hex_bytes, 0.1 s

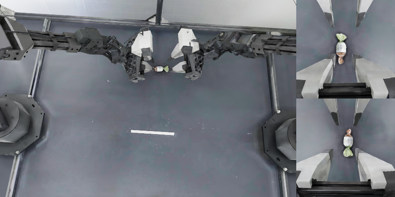R 90 802 393, -71 70 -3, -6 -1 100, 37. L 19 811 392, 70 71 3, 4 0 -100, 28. Camera 858, 1 95 32, 100 -1 0

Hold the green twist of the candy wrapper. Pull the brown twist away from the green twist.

7EF8008138008008006CD7F57FE80A8008008008EE
